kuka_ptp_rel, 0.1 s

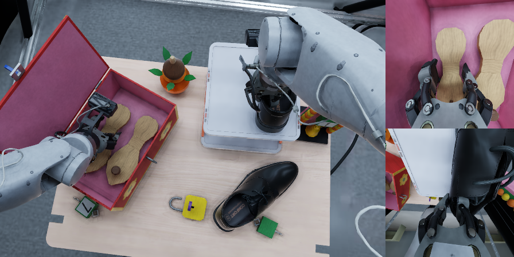R joints 37 -84 -60 -70 68 22 56, 494 -131 248, -1 0 -100, 12 -99 0, 9. L joints 38 -30 -5 -102 23 26 -28, 416 267 55, 51 -10 -86, -36 -93 -10, 53. Camera 230 0 943, 24 3 -97, 12 -99 0

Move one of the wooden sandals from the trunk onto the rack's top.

R: GRIP(0.0)
L: PTP_REL {A1 0.10, A2 -0.17, A3 0.05, A4 0.23, A5 -0.02, A6 -0.02, A7 0.10}
L: GRIP(50.8)
